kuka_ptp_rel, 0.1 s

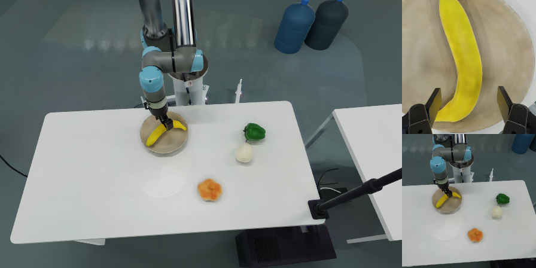R joints 109 -93 -127 -50 89 55, 441 16 60, 0 1 -100, -59 -81 0, 70. Camera 934 291 957, -47 -10 -88, -23 97 2

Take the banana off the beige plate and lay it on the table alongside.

PTP_REL {A1 -0.05, A2 -0.94, A3 -0.71, A4 1.65, A5 0.00, A6 -0.05}
GRIP(70.5)
